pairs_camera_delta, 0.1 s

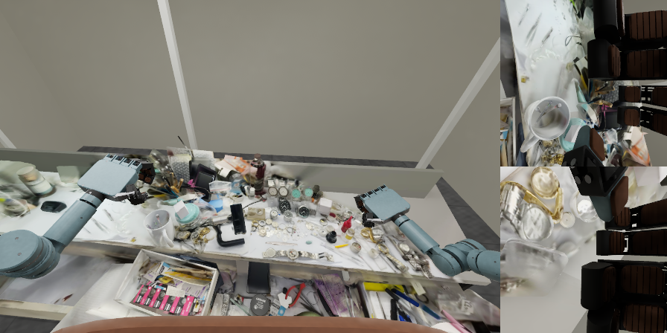R 448 181 806, 20 66 73, -10 75 -65, 0, tips -71 -89 88, -68 -96 101, -41 -92 86, -14 -82 62, 5 -92 53. L -326 64 635, -2 60 80, -11 -80 59, 36, tips -73 78 104, -75 121 111, -53 135 111, -12 83 62, 8 92 53. Base. Camera 698, -1 -78 -63

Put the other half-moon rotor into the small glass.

R: position x=+0 y=+2 z=+1 rotation rx=-0.1 ry=+0.0 rz=+0.0 thumb thumb_x=+0 thumb_y=+0 thumb_z=+0 index index_x=+0 index_y=-1 index_z=+0 middle middle_x=+0 middle_y=+0 middle_z=+0 ring ring_x=+0 ring_y=+0 ring_z=-1 little little_x=+0 little_y=+0 little_z=+0 | L: position x=+0 y=+0 z=+0 rotation rx=+0.1 ry=+0.0 rz=+0.0 grip=+1 thumb thumb_x=+0 thumb_y=+0 thumb_z=+0 index index_x=+0 index_y=+0 index_z=+0 middle middle_x=+0 middle_y=-1 middle_z=+0 ring ring_x=+0 ring_y=+0 ring_z=+0 | base forward=+0 left=+0 turn_left=+0.0
